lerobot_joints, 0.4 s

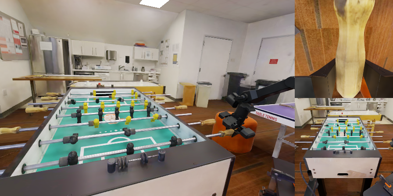R joints -43 136 104 -41 2 -101, 379 -360 69, 19 -23 -96, 82 -49 28, 33. Camera 338 507 431, 58 -78 -25, -79 -61 6
{"j1.pos": -42.7, "j2.pos": 136.2, "j3.pos": 104.5, "j4.pos": -41.1, "j5.pos": 2.3, "j6.pos": -101.5, "grip.pos": 38}

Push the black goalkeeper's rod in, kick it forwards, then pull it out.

{"j1.pos": -34.3, "j2.pos": 134.1, "j3.pos": 100.8, "j4.pos": -40.1, "j5.pos": 4.6, "j6.pos": -93.5, "grip.pos": 34}
